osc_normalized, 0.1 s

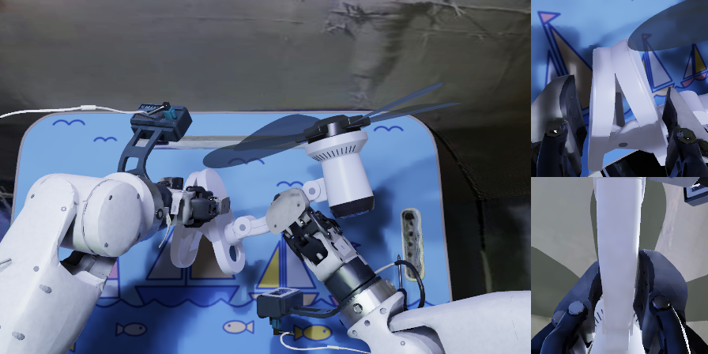R 415 -20 184, 88 47 1, -25 46 85, 24. L 438 82 150, 24 -48 -84, -35 -85 39, 62. Camera 130 51 1148, 31 -5 -95, -16 -99 0

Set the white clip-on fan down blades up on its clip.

[-0.001, 0.002, -0.001, 0.000, 0.000, 0.000, 1.00, 0.000, 0.000, 0.000, 0.000, 0.000, 0.000, 0.66]
